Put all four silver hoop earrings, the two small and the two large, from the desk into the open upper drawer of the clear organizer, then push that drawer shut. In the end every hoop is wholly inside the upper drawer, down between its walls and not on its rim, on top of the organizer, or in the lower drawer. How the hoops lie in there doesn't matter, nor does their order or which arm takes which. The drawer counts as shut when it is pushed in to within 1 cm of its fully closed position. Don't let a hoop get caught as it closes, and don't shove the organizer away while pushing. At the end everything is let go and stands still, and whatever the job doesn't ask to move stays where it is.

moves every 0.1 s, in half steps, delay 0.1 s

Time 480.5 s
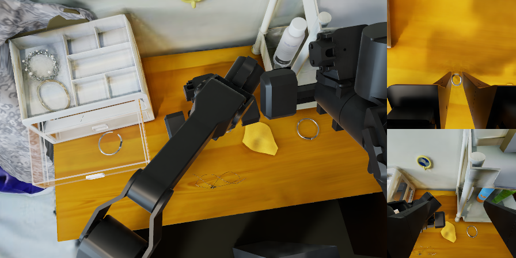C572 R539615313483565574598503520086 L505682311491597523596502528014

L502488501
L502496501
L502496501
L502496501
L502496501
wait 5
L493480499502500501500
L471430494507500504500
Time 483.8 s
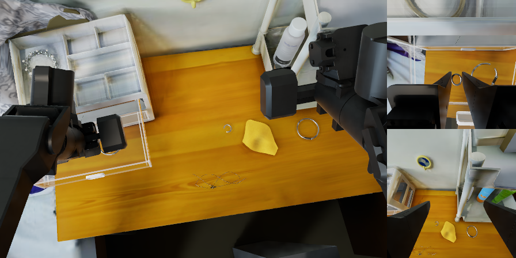C572 R539615313483565574598503520086 L442662293493597522597501524014

hold
hold
hold
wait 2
L500500500500498500520
L500498500500500500520
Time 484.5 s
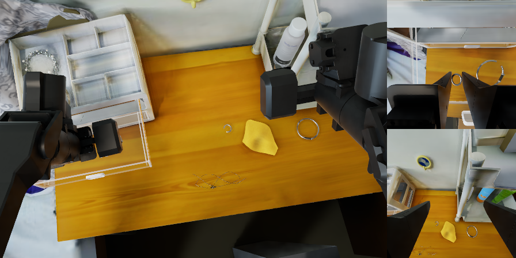C572 R539615313483565574598503520086 L441662292494597522597500524018

L500496500500500500513
hold
hold
hold
hold
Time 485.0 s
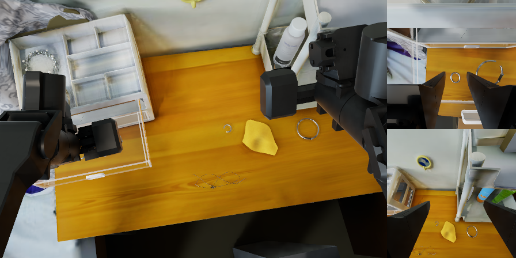C572 R539615313483565574598503520086 L441662291494597522597500524034

L516490506502506501500
L555462522505518504500
L607430529509534508500
L641406524513544509500
L651402506513546509500
L631414492512540505500
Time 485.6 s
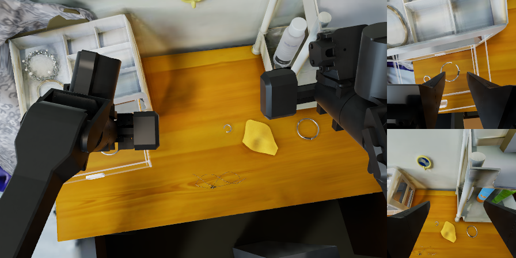C572 R539615313483565574598503520086 L463648296496595530600505500034

L587444488507526504500
L535476493503512503500
L507498498
hold
hold
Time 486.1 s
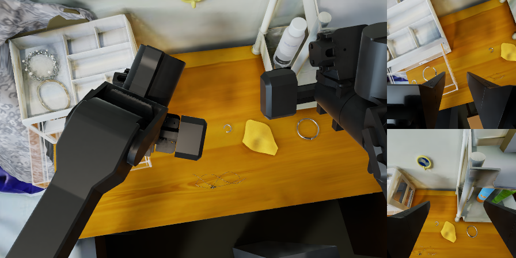C572 R539615313483565574598503520086 L478638295498594534598508484034

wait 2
L511508509500502500500
L540532527498510499500
L578564547498520496500
L609596558498526493500
L627618555498530493500
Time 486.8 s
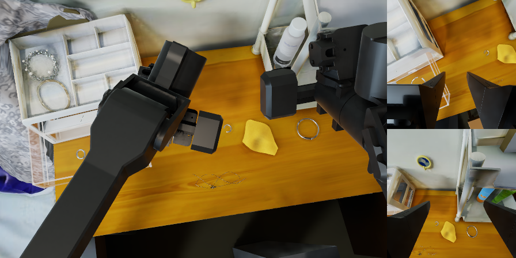C572 R539615313483565574598503520086 L485645300501594534597507478034

L629628543497532495500
L618622529497530495500
L596604514498524496500
L559568506500514497500
L524526503501506498500
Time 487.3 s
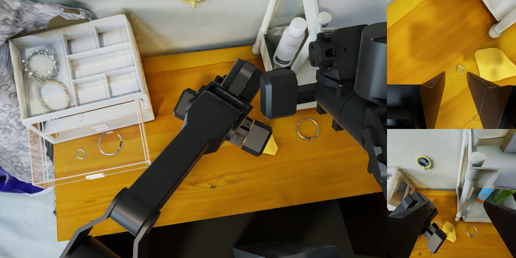C572 R539615313483565574598503520086 L515677309514595528588501453034

L504502501
hold
hold
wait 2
L502510501500500500494
L502518504500500500494
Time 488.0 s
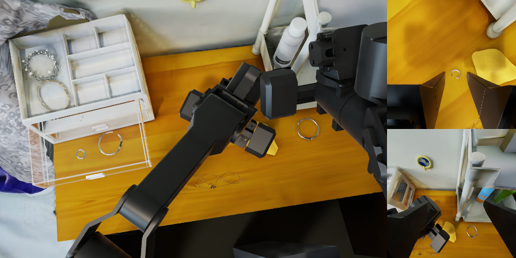C572 R539615313483565574598503520086 L517679309515595529588501452032

L502524504
L505522504
L502518504
L502516504
L503512503
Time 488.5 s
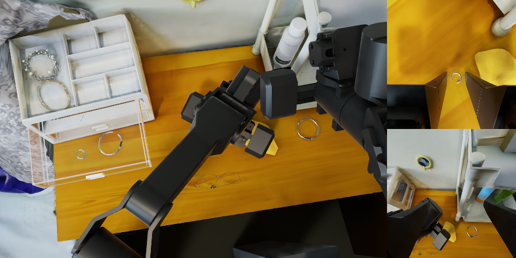C572 R539615313483565574598503520086 L517684310515595529588501452028

L502506501500500500482
L499502502500500500482
L499504502500500500494
hold
hold
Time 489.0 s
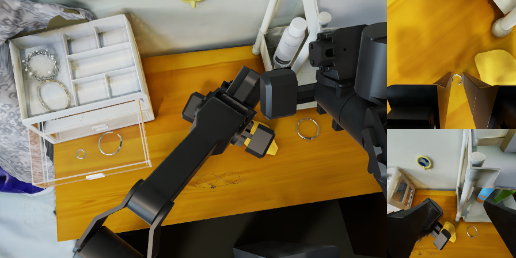C572 R539615313483565574598503520086 L518684310516594529588500452015

hold
L498490499499500502506
L500478500
L500470500
L502466501
L500474503
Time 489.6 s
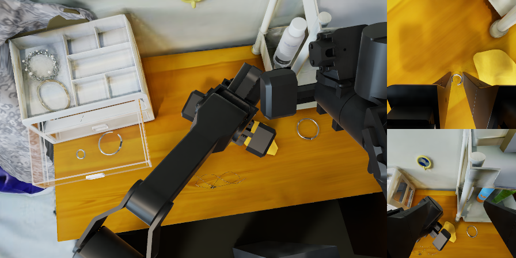C572 R539615313483565574598503520086 L517681310515595528588501452015

L500488503
L502496501
L502496501
hold
L489484501501496498500
L459452499503486500500
L422412493503474503500
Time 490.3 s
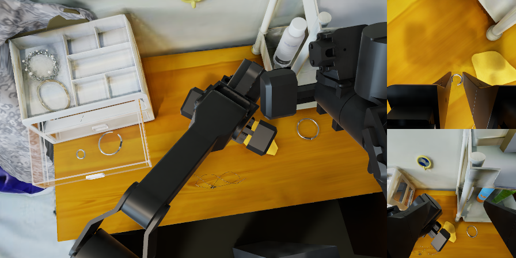C572 R539615313483565574598503520086 L516677310514595528588501453015

L389382481505464504500
L370370467505458504500
L366374453505458504500
L376392445505462504500
L398418446505468504500
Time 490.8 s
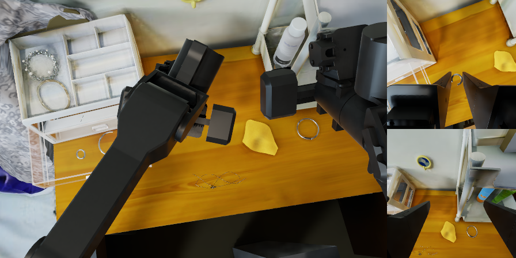C572 R539615313483565574598503520086 L491650305502594534598505480015

L438452462503480503500
L476480482502492501500
L495496496
hold
hold
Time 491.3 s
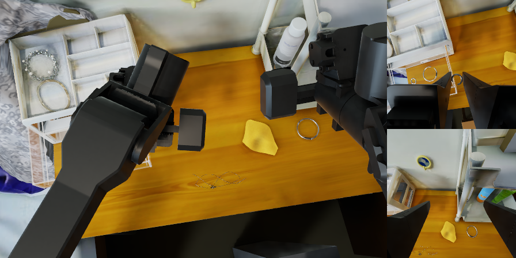C572 R539615313483565574598503520086 L477639297495593537600507495015

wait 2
L482514503497498497500
L436550510490490496500
L382588511484482494500
L357612497480478493500
L367604482484480491500
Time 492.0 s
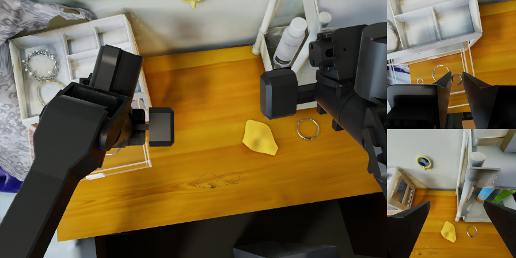C572 R539615313483565574598503520086 L461651298495596529600504504015

L412570479490486494500
L465528488495494496500
L495504496
hold
hold
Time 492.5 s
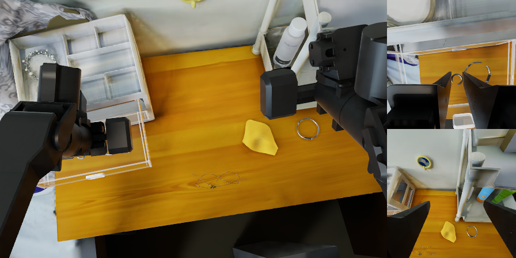C572 R539615313483565574598503520086 L446662295497597522599501512015

hold
hold
L500498500500500500540
L500498500500500500540
L500498500500500500540
L500498500500500500522
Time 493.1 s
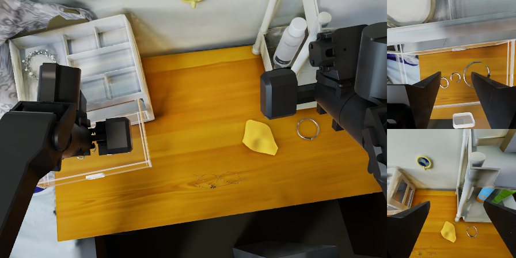C572 R539615313483565574598503520086 L446662295497597522599501512048

L500500500500500500508
hold
hold
L500494497503500500500
L503476487506500502500
L506454471510500504500
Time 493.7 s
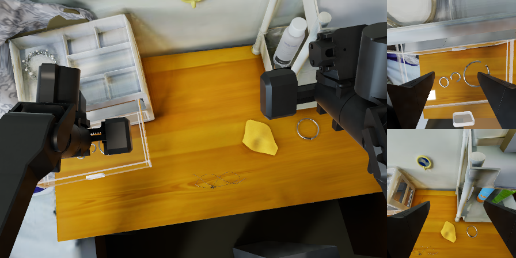C572 R539615313483565574598503520086 L446661294497597523599501512069

L508434457515498505500
L507422443516496506500
L505416430520496507500
L501414416524496505500
L496422410524496505500
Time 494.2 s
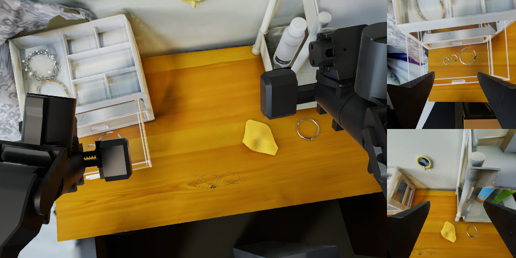C572 R539615313483565574598503520086 L448642281492592538599503513069

L492432406524496503500
L486444406524496503500
L482456411523496501500
L482468420521496500500
L483478435518496497500
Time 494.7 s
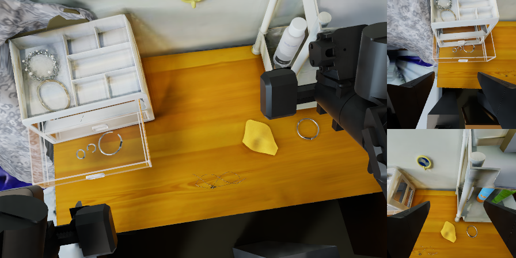C572 R539615313483565574598503520086 L446627259488582556599503517069

L487486451513496498500
L491494471507498498500
L495498488
hold
hold
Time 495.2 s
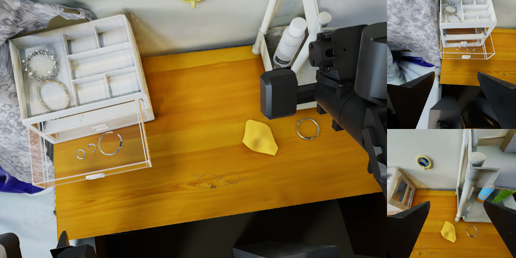C572 R539615313483565574598503520086 L443624250488577563598500519069

hold
hold
R541548477481510494500
R607634423448526487500
R618654398440530487500
R562586435466518494500
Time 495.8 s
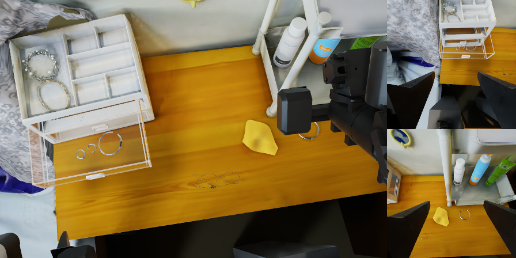C572 R551631304495580560600500509086 L443624250488577563598499519069

R513518482493504499500
hold
hold
hold
hold
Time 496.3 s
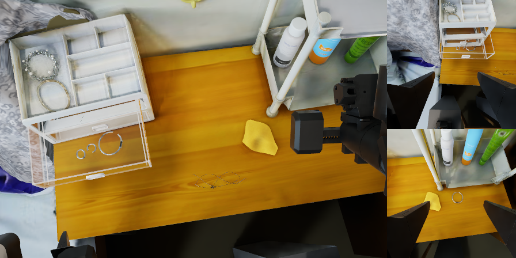C572 R556637298499585553600499504086 L443624250488577563598499519069

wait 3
R504514511496498499500
R515556534490494496500
R529608555480488496500
R541650557474484496500
R544664541474484499500
R541646520479486500500
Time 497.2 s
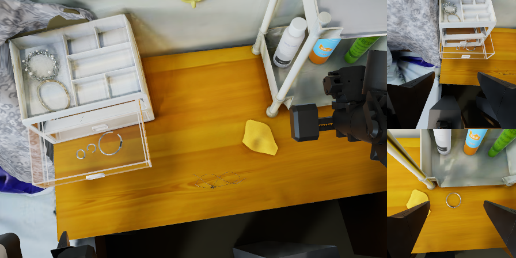C572 R562660308496591540599499512086 L443624250488577563598499519069

R527598505486490501500
R510542501494494500500
R500508500
hold
hold
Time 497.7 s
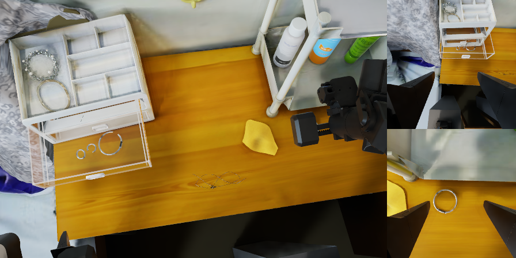C572 R567677309494594532598500518086 L443624250488577563598499519069

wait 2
R502512501500500500460
R503522505500500500460
R502528507500500500460
R502524507500500500466
R499520504500500500488
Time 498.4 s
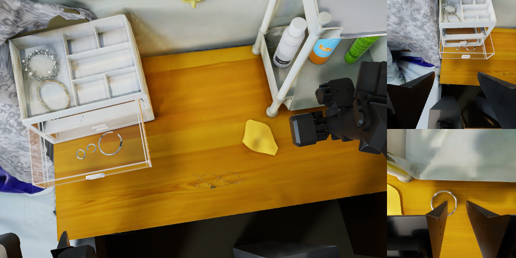C572 R567680310494594532598500518029 L443624250488577563598499519069

R500518503500500500495
R500518500500500500506
R500516500
R500514500
R500508500500500500485
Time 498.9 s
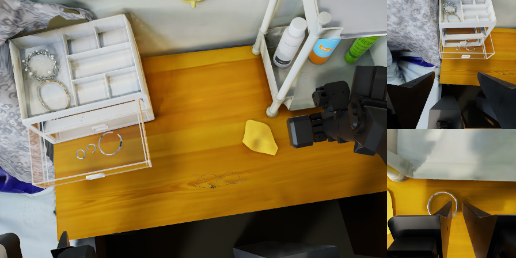C572 R567684310493594533598500518015 L443624250488577563598499519069

R500504500500500500485
hold
R500504497
R500504497
R500504497
R500492497
R500478497
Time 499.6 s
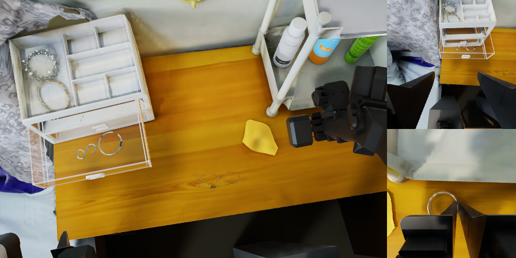C572 R567685311493594534598501519002 L443624250488577563598499519069

R500470500
R500466506
R500476503
R500488503
R500496503
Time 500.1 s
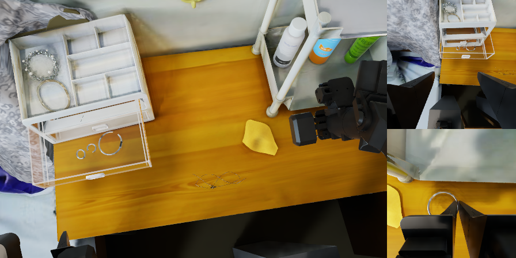C572 R567680310493594532598500518002 L443624250488577563598499519069

R500496503
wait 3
R491494489497498500499
R461484456493494502499
R433478413486490504499
R422478379483486504499
